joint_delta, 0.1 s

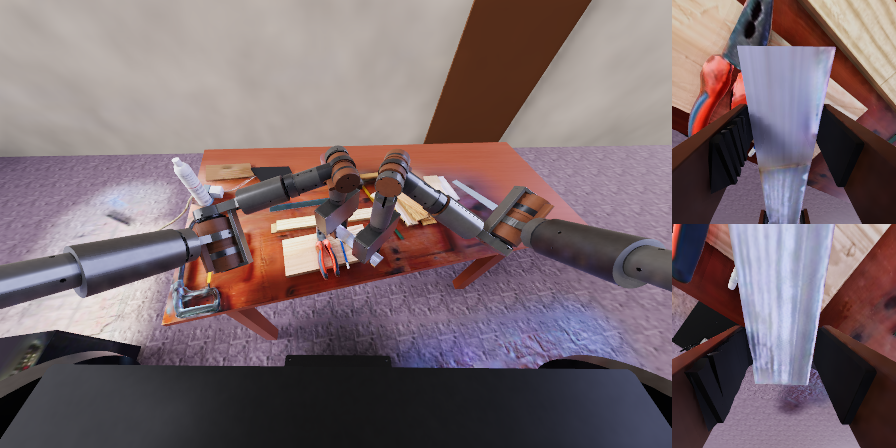R joints -39 84 42 -91 45 117 22, 479 -101 96, 0 1 -100, 74 -68 0, 42. L joints -141 -107 150 -63 -37 100 -122, 571 0 92, 0 -1 -100, 73 -68 1, 45. Torso joints 565. Base. Head 0 53. Camera 155 -1 678, 60 1 -80, 1 -100 -1

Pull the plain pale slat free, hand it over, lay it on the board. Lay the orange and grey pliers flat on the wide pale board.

R500500500500500500500519 L500500500500500501500455 B500500500
